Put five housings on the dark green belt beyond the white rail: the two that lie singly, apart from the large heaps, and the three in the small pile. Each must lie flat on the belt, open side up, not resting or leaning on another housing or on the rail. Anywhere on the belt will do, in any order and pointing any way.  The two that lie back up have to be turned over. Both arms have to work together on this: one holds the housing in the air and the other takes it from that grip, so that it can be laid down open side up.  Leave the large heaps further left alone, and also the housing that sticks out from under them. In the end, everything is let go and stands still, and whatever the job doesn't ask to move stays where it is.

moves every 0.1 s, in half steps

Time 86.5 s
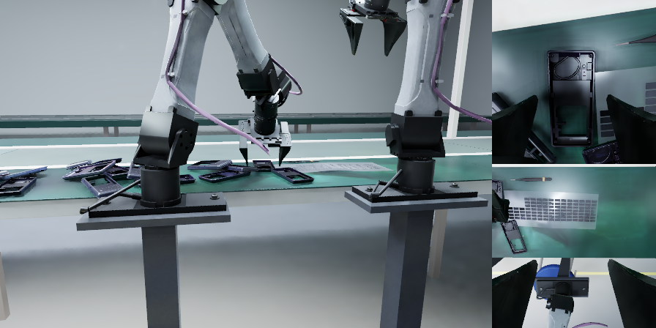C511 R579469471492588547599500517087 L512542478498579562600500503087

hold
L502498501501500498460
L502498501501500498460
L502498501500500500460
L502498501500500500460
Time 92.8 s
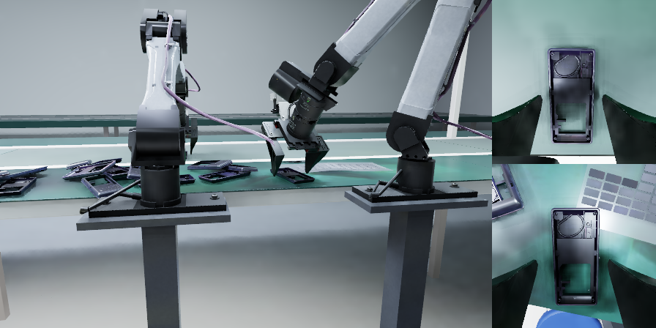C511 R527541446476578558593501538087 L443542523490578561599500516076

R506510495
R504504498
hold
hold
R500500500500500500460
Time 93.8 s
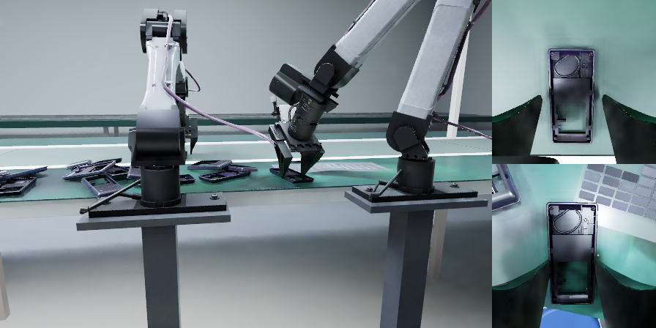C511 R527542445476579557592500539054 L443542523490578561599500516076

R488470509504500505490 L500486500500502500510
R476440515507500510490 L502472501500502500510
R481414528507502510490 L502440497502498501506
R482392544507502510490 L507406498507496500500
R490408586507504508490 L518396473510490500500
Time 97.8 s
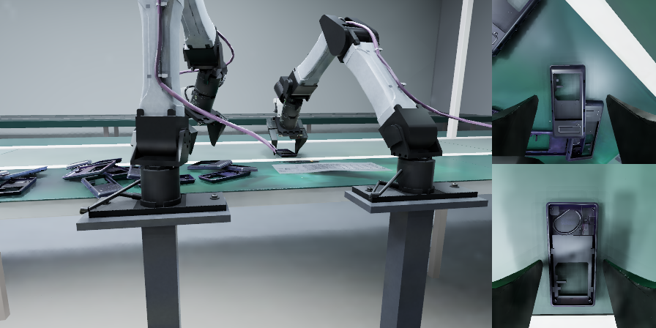C511 R534543534491579561599499516074 L469530471468585542561485578086

R500492500 L502556494492500501500
R500492500 L502562491489500502500
R502492501 L501560488489500502500
R502492501 L500550490489500502500
R500492500 L499542492492500501500
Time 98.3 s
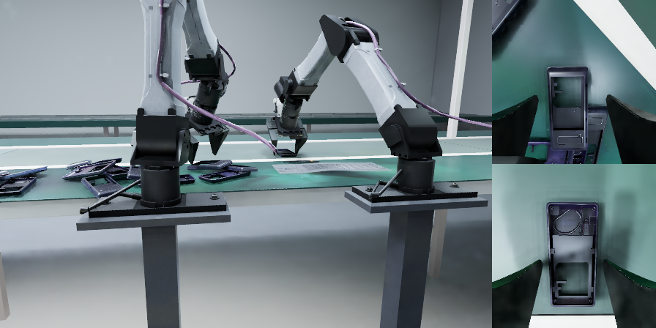C511 R534543534491579561599499516075 L469537471468585541562486577086

R500492500 L499538492492500501500
R500492500 L499534492492500501500
R500492500 L499530492492500501500
R500494500 L499528492492500501500
R500494500 L499526492492500501500
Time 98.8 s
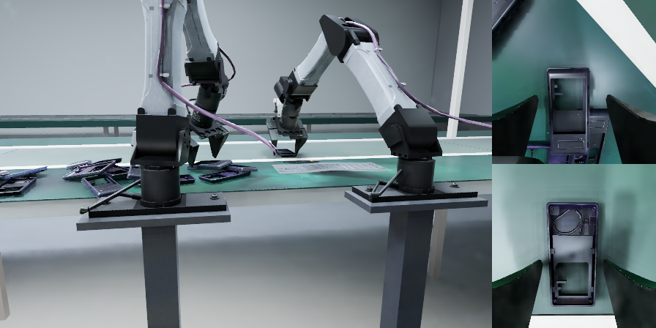C511 R534543534491579561599499516075 L469538471468585541562486577086

R500492500 L500524493492500501500
R500494500 L500524493492500501500
R500494500 L499518494493500502500
R500494500 L500510497
R500494500
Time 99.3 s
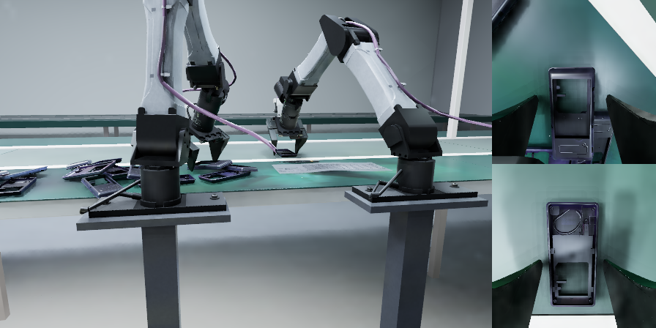C511 R534543534491579561599499516075 L469541470468587538562489578086

R500494500
R500494500
R500494500
R500494500
R500494500
R500494500
R500494500
R499494502
R499496502
R499496502
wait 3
L500498503501500498460
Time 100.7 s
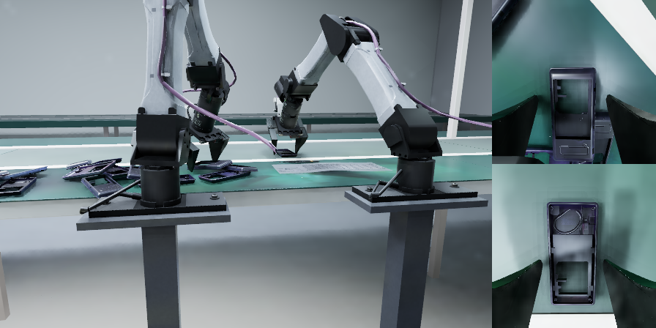C511 R534543534491579561599500516075 L469542470467586538562490578077

L500498503501500498460
L500498503501500498460
L500498503501500498460
L500498503501500498460
L500498503501500498460
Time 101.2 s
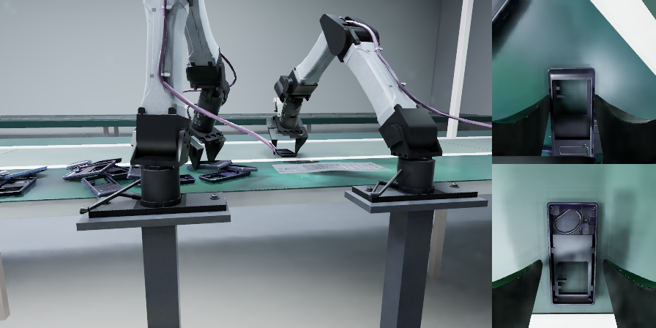C511 R534543534491579561599500516075 L469542470467586538562490578054

R502486501 L502468517507500498490
R502472501 L505440529512500497490
R500440497500500507507 L505412526515502494490
R495412496501500516507 L505392516517504488490
R491392468498500539500 L517378518526510472490
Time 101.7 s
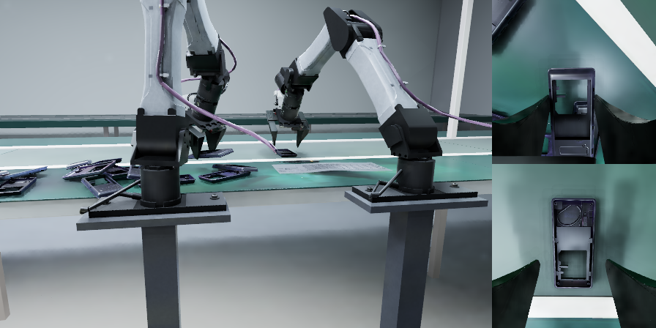C511 R534534532488580559599503517081 L470532471470587540562486577054

R489386442497500560500 L529374525536518457490
R491410400487500576500 L550388533541526443490
R483444374479498587500 L573404543544534436490
R475476355471494591500 L596424548545540431490
R469488346466490595500 L607444541542542429490
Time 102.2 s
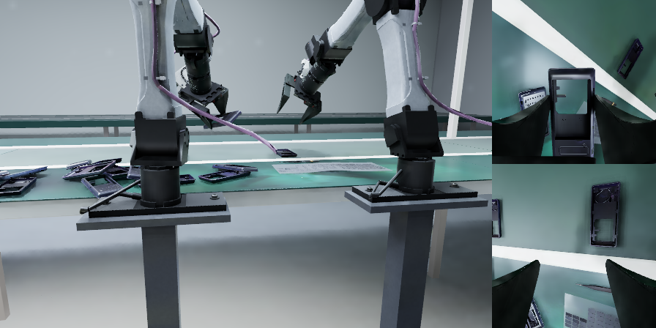C511 R534511515453563561586548516081 L480511484506572569558441556054

R461482344466488597500 L615458535539542426490
R451472344465488599500 L616464533535542424490
R432478365462486599500 L608478527531542423490
R421488387458484598500 L599494518525544424490
R432514418450484592500 L580504501522542429490
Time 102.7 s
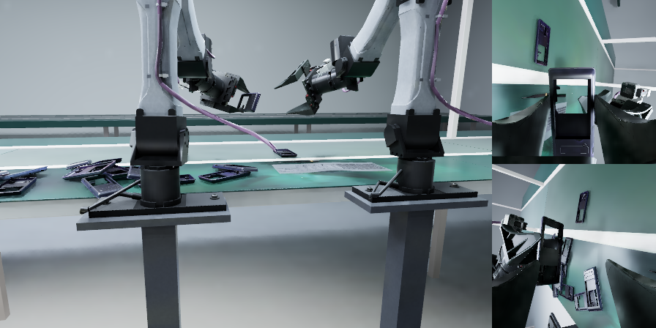C511 R525496496420519557539588526081 L499499498549525584531405510054

R444536435439482587500 L561510489518542431490
R460558454435482566500 L541520476506536446490
R472574464431486548500 L525528474493530460490
R482562474447490527500 L511520476490520477490
R487552480459494514500 L502512481491512486490
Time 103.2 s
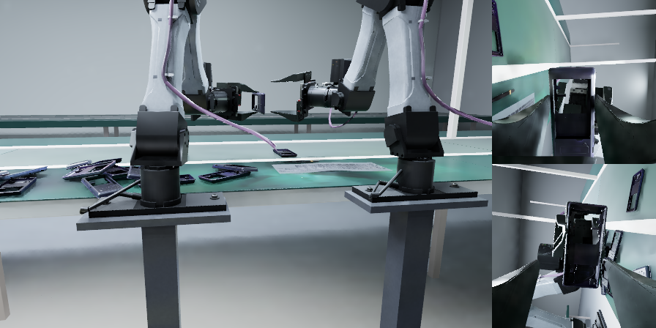C511 R519496491413495550501599512081 L507500498566499575503400496054

R492550484469496504500 L498508486493506492490
R494550485477496500500 L497510488495504496490
R494550485480496500500 L496514489
R494552485481498498500 L496514489
R494544488486498499500 L494512491
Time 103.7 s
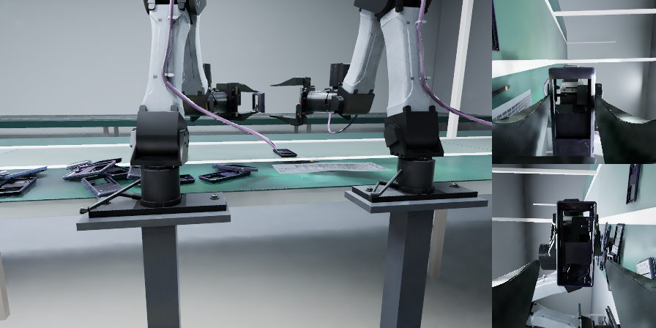C511 R518500489413498549499600502081 L507500497567499574500400498054

R498524493493498500500 L496508495
R500510497 L498504496
hold
hold
hold
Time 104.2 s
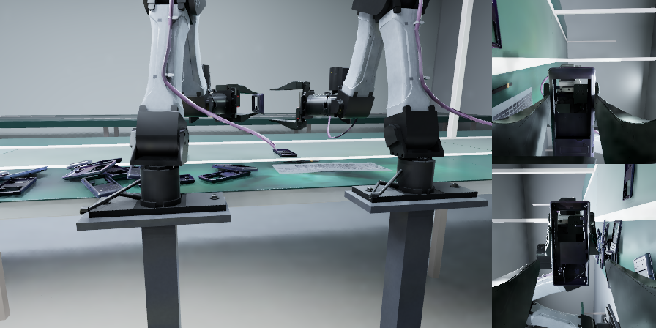C511 R518502489412499548499600500081 L507501497568499574500400499054

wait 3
R486498499
R472498497
R462496496
R462496501
R471494508500508500500
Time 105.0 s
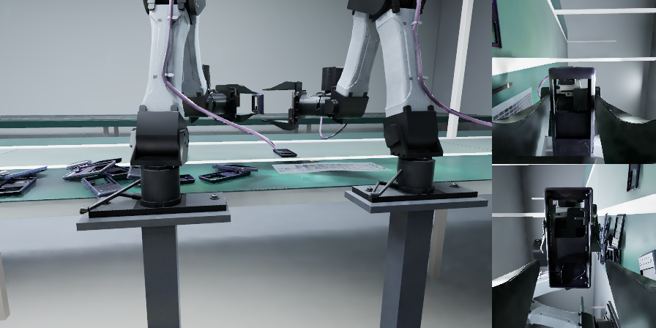C511 R511502485411499545499600500081 L507501497568499574500400499054

R477494513500508500500
R485494516500510500500
R489492517500508500500
R495492516500508500500
R498492516503506500500
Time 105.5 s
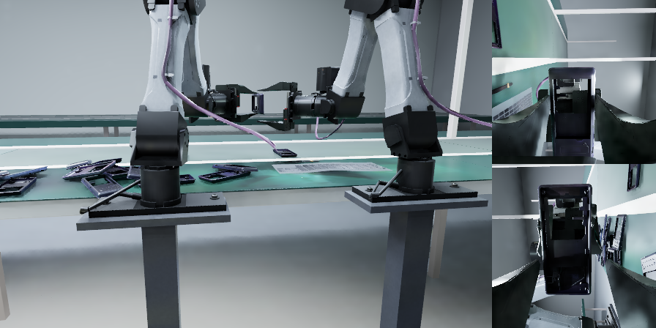C511 R509502485411500546500600499081 L507501497568499574500400499054

R498490516503506500500
R499490514
R499490514
R499488514504504501500
R499486512504502501500
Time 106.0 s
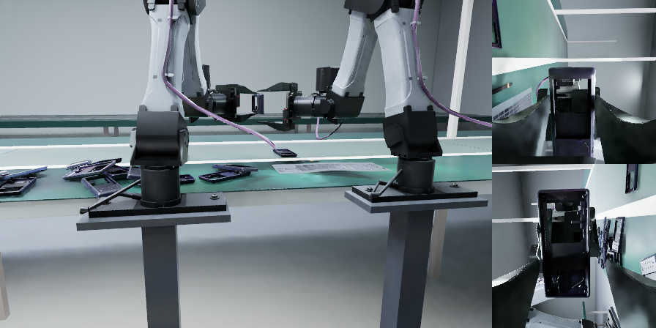C511 R509502486412501548500600498081 L507501497568499574500400499054

R498488509
R499492504
R500494500
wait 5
R500496500
hold
hold
hold
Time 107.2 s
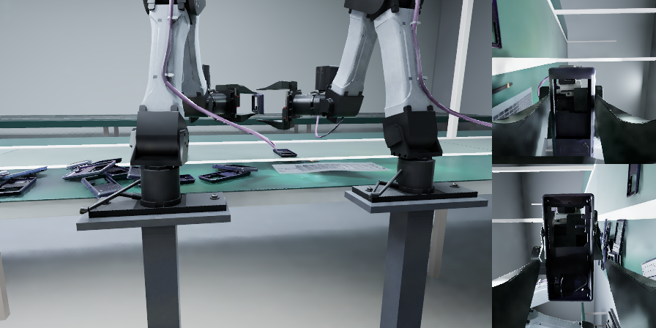C511 R509502487412500548500600499081 L507501497568499574500400499054

R500498500502500501460
R500498500502500501460
R500498500502500501460
R501500498500500500460
R501500498500500500460
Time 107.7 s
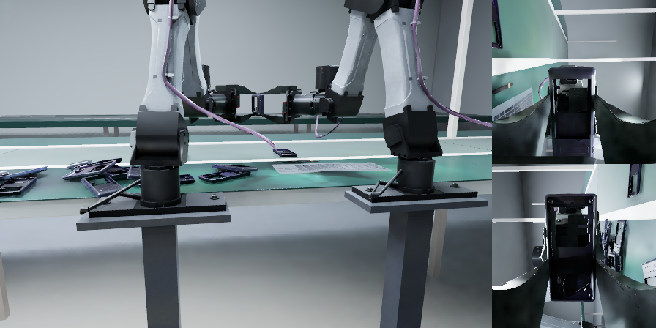C511 R508501487412500548500600500054 L506501497567499574500400499054

R500500497500500500460
L500498500500500500533
L499498502500500500533
R514502501 L486498499500500500527
R529500505 L472498497
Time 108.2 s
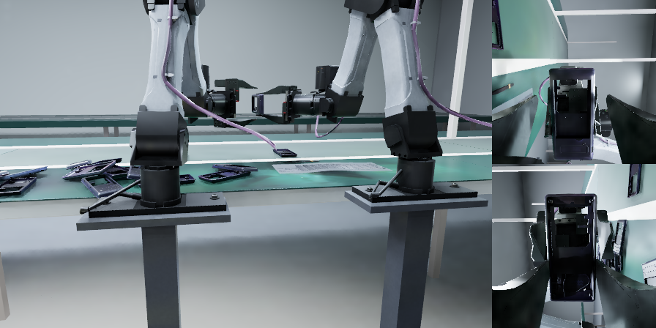C511 R509501487412500548500600500054 L505501497567499574500400499086

R562504512501500496490 L458504486497500508500
R588506517503500490490 L455512473492500514500
R609518533503498472490 L462516458487498530500
R616526543509494459490 L471502453492498544500
R612524561525490441490 L480498450495496562500
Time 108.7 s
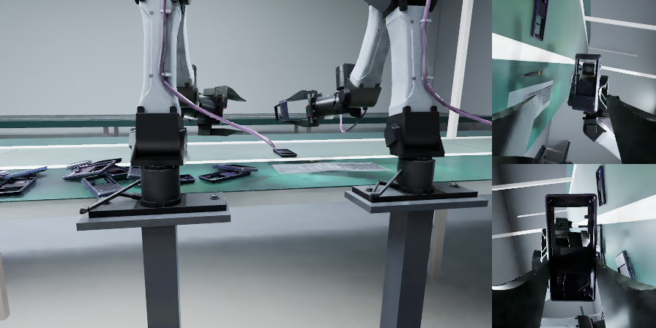C511 R529508496416520550515598487054 L496511490562526574513403522086

R608520570539486426490 L480504454493494575500
R602524580550482415490 L478514460491490584500
R606532596556482410490 L479512474492490590500
R611558608551486403490 L480502487495492592500
R620584609536490400490 L474500491492490592500
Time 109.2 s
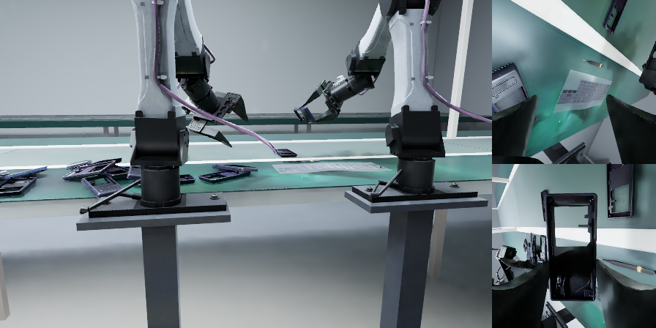C511 R548511512431552550562578505054 L494522476536570561555431546086

R626592609528494398490 L468504489488486592500
R632588611525496398490 L466506489486484590500
R634592605521500400490 L463508489485480589500
R633598599517502402490 L464518488480480588500
R612606578509504416490 L466518492482480579500
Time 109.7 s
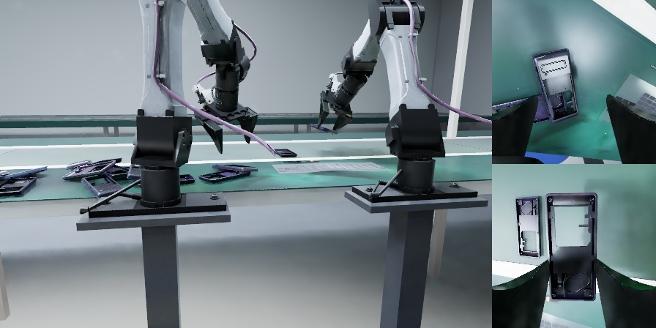C511 R570524533468573560595528516054 L491530466488590541579484558086

R594610559503504430490 L470508500491480568500
R560596536499504452490 L477492513501482548500
R533582523497502468490 L487486517506486535500
R515562514496502482490 L494480521510490520500
R507552508497500490490 L501480518510494513500
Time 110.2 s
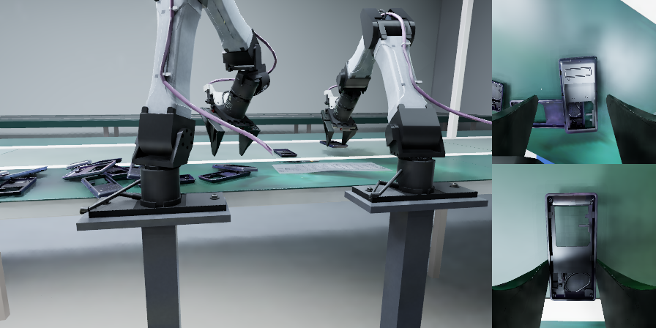C511 R579537540489577563599502516054 L487532465462586533576509564086

R505546504496502495490 L503480515510496507500
R503546500494500498490 L506484515509498504500
R502548491490500500490 L507484513508498503500
R502548491490500500490 L507486510505498504500
R500542493490500500490 L507488510506500502500
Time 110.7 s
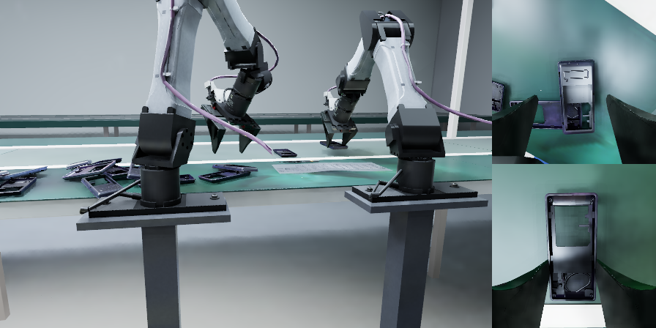C511 R579538541490576564599500516054 L487531466460585535575509565086

R500540493493500500490 L502494507
R500540493493502500490
R500540493492502501490
R500536490492502501490
R499524494
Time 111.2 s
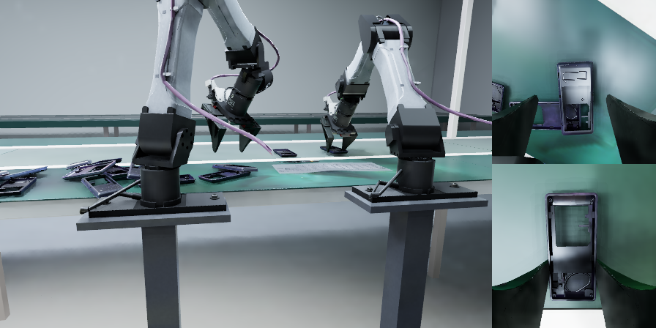C511 R579542540490578562599500516054 L487530466459584535575509565086

R500508497
hold
hold
R500500497500500500522 L501510498500498500500
R500498497500500500522 L501522498502496501500
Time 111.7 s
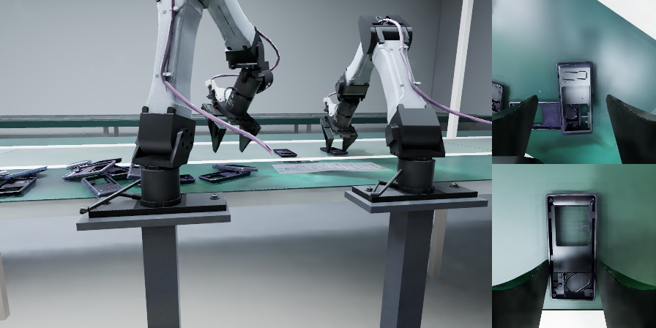C511 R579543540490578561599500516065 L487530467459584536575508566086

R500498497500500500519 L501540498500494503500
L496556492499492504500
L489564484495494506500
L489556482494496505500
L491542486494498505500
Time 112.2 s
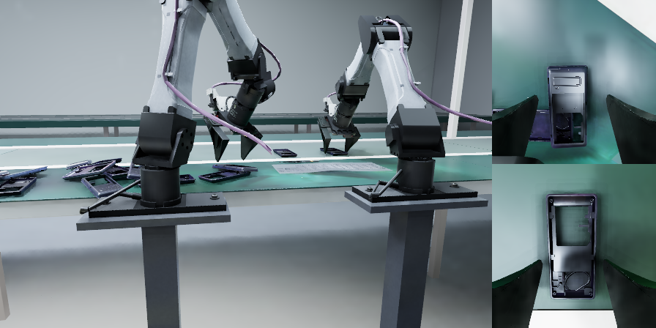C511 R579543540490578561599500516075 L488537468458583538573506568086

L491536486494498505500
L491534486494498505500
L491532486495500504500
L491526486495500504500
L491522483492500504500
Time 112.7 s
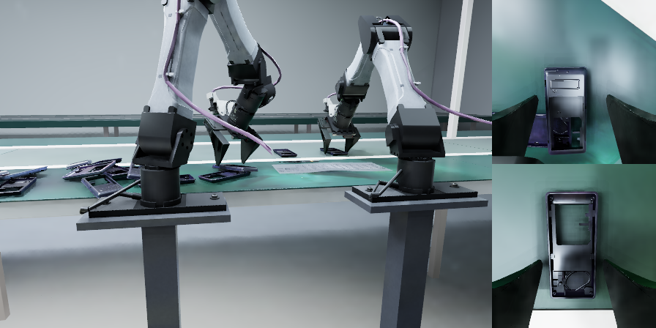C511 R579543540490579561599501516075 L488539468458582538573506568086

R499496502 L492520484492500504500
R499496502 L492520484492500504500
R499494502 L491520486492500504500
R499496502 L491518486493500502500
R499496502 L493512490
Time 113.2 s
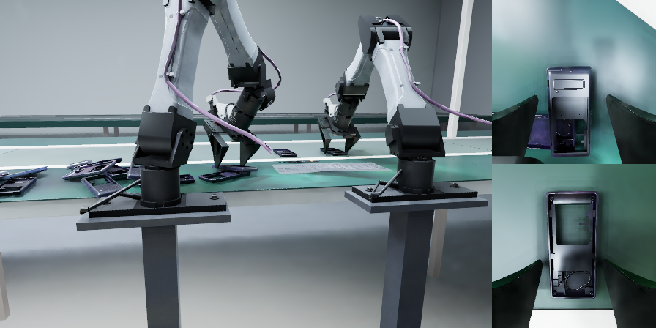C511 R579543540490579561599501516075 L487541467457583536573509568086

R499496502 L496504495
R502496501
R502496501
R502496501
R502496501
R500496500
R502496501
R500496500
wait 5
R500496503
R500496503
R500496503
R500496503
R500496503
R500496503 L500500500502500501460
R500496503 L500500500502500501460
